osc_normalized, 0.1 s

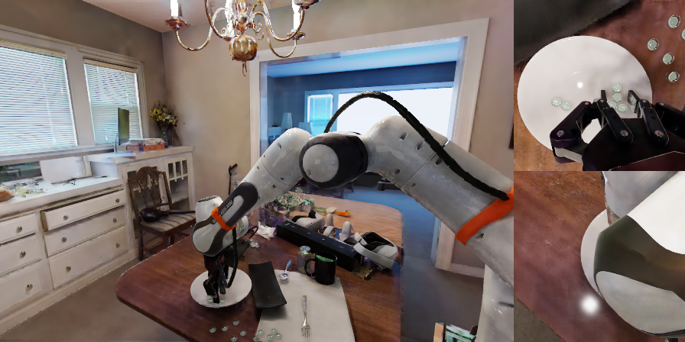R 686 9 32, -9 -3 -100, -34 94 0, 42. Camera 123 515 621, 61 -77 -20, -78 -62 0

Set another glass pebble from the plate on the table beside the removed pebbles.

[-0.003, 0.000, -0.007, 0.000, 0.000, 0.000, 0.06]
